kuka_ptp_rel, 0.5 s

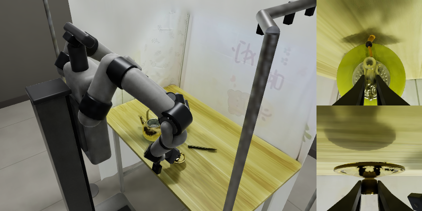R joints -55 57 -121 -108 -107 36 -44, 310 -184 60, 74 5 -67, -6 100 0, 18. L joints -49 2 -81 -63 -58 46 -85, 511 70 75, 22 54 -81, -93 37 -1, 14. Camera -281 -845 945, 48 67 -56, 81 -59 0

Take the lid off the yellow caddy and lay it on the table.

R: GRIP(0.0)
L: PTP_REL {A1 1.42, A2 8.85, A3 12.07, A4 -10.58, A5 11.94, A6 -7.08, A7 5.05}
L: GRIP(0.0)
